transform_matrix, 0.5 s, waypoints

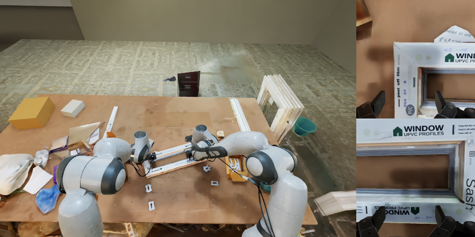R 574 -119 56, 0 2 -100, 30 -95 -2, 80. L 526 236 55, -1 0 -100, 31 -95 0, 80. Camera -49 50 1151, 69 -4 -73, -3 -100 2
right matrix: 0.955 0.297 0.005 0.574 0.296 -0.955 0.020 -0.119 0.011 -0.018 -1.000 0.056; gripper: 0.080
left matrix: 0.950 0.312 -0.006 0.526 0.312 -0.950 -0.005 0.236 -0.007 0.003 -1.000 0.055; gripper: 0.080

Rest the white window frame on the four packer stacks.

right matrix: 0.944 0.331 -0.005 0.656 0.331 -0.944 0.003 -0.193 -0.004 -0.005 -1.000 0.048
left matrix: 0.952 0.306 -0.006 0.526 0.306 -0.952 -0.004 0.236 -0.007 0.002 -1.000 0.048
